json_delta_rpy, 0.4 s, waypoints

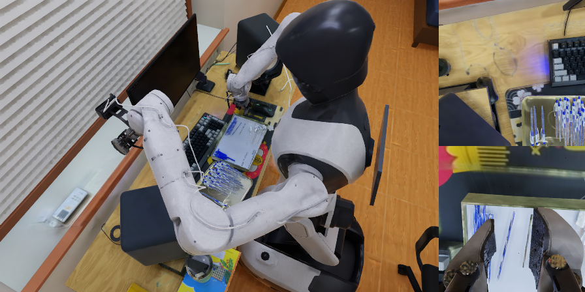R 363 -327 84, -4 -28 -96, -99 -9 7, 26. L 559 243 439, 57 -8 -82, -14 -99 0, 120. Camera 78 581 1132, 24 -50 -83, -91 -42 -1

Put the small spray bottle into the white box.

{"right": {"position": {"x": 21.3, "y": -46.3, "z": -1.2}, "rotation": {"roll": -11.3, "pitch": 2.5, "yaw": 3.7}, "grip": 0.23}}
